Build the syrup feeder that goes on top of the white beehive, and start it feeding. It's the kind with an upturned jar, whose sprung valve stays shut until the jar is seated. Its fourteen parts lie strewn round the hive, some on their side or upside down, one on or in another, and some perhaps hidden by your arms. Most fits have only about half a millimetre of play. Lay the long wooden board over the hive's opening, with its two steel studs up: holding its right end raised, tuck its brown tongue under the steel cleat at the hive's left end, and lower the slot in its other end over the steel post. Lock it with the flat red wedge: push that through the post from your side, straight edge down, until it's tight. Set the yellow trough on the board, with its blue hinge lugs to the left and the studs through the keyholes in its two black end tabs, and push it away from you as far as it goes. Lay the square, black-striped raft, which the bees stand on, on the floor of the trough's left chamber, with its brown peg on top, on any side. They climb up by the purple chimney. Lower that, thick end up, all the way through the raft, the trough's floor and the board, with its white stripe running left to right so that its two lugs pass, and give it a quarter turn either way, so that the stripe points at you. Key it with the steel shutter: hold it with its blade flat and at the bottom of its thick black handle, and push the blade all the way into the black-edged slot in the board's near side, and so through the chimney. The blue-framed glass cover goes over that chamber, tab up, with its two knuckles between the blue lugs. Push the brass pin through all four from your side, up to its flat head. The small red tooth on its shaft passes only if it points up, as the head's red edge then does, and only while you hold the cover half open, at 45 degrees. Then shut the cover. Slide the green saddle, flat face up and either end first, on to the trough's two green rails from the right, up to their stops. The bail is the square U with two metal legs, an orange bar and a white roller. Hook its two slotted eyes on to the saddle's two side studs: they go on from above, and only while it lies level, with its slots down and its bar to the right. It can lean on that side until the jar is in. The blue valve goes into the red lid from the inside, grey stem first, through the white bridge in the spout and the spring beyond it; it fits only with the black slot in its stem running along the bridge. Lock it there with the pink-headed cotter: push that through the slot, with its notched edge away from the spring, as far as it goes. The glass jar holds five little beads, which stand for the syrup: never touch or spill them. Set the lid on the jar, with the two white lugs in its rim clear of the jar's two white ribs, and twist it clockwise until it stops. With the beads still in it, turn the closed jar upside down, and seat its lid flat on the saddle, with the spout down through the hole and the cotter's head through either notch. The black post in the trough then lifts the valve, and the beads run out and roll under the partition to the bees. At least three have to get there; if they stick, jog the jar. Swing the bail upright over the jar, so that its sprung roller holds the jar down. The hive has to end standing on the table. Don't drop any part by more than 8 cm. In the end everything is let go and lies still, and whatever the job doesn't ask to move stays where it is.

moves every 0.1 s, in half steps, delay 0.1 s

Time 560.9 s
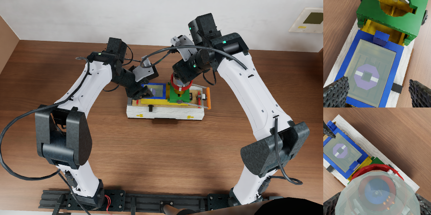C563 R522646360470587538575498566063 L494668357564576512529490405060

R496498498498484502490
R498498500498482502490
R500502504498482502490
R498506504498486502490
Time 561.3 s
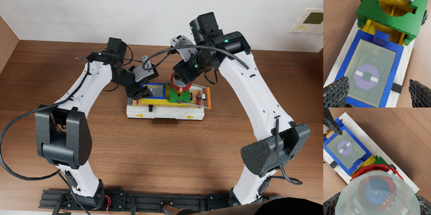C563 R522644359467587536570497571063 L494668357564576512529490405060

R496512506496492502490
R496514504494496502490
R496514506494498502490
R496514506494498502490
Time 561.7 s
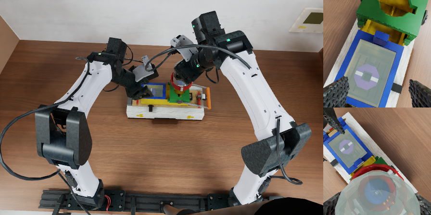C563 R522644359465587536567496574063 L494668357564576512529490405060

R496514506
R498518504
R498516504
R500510502
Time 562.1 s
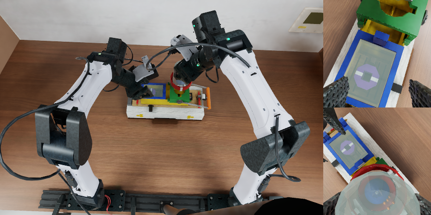C563 R522644360464587534567498575063 L494668357564576512529490405060

R500504500
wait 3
R502500500
R504500500
R502502500
R502504500
